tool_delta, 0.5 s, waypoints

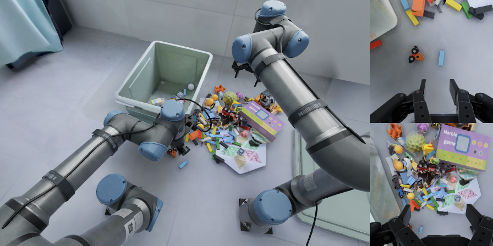R 287 610 642, 0 100 -1, 83 0 -56, 87. L -13 796 393, 4 100 5, 73 0 -68, 41. Camera 980, 2 83 56, 100 -3 0

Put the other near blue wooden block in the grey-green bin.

R490568501500500500499 L516525608500493509499
